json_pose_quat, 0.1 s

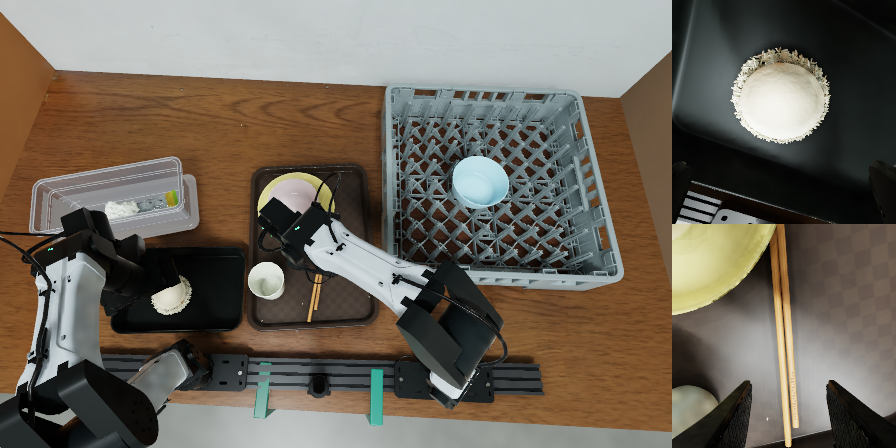R 232 14 79, 12 -5 -99, -18 -98 2, 45. L 154 346 97, -1 -1 -100, 49 -87 1, 94. Camera 35 -22 841, 35 0 -94, 4 -100 1
{"right": {"position": [0.232, 0.014, 0.079], "rotation": [0.017, 0.994, -0.090, 0.060], "gripper": 0.045}, "left": {"position": [0.154, 0.346, 0.097], "rotation": [0.005, 0.967, 0.255, -0.006], "gripper": 0.094}}

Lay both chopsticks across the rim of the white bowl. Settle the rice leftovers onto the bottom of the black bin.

{"right": {"position": [0.227, 0.016, 0.056], "rotation": [0.012, 0.995, -0.075, 0.063], "gripper": 0.046}, "left": {"position": [0.156, 0.348, 0.072], "rotation": [0.002, 0.967, 0.257, -0.003], "gripper": 0.095}}
